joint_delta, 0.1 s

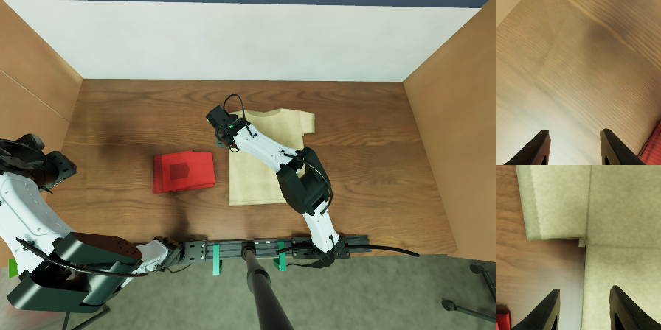R joints 42 132 103 -40 9 40, 418 68 54, 34 13 -93, 1 -99 -13, 32. L joints 51 87 80 -55 10 14, 250 525 232, 39 28 -88, 59 -81 1, 33. Camera 65 30 785, 32 -4 -95, -3 -100 4

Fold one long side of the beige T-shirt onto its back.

R501511478521500500501 L500500500500500500501
